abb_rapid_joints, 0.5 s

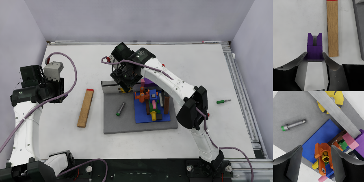R joints 48 127 131 -71 1 -2, 333 42 176, 29 28 -92, 74 -67 4, 53. L joints 12 63 62 -51 14 18, 269 338 202, 64 -10 -77, -17 -99 -1, 28. Camera -168 9 954, 52 0 -86, -1 -100 0
T_ROB_R: MoveAbsJ [47.5,126.8,131.0,-70.9,1.5,-1.8], vmax, fine, tool0;
T_ROB_R: g_MoveTo 53.1;
T_ROB_L: MoveAbsJ [12.4,63.4,62.4,-51.3,13.8,18.2], vmax, fine, tool0;
T_ROB_L: g_MoveTo 27.5;

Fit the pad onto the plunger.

T_ROB_R: MoveAbsJ [51.9,132.1,137.6,-78.0,0.8,-22.7], vmax, fine, tool0;
T_ROB_R: g_MoveTo 54.2;
T_ROB_L: g_MoveTo 0.0;
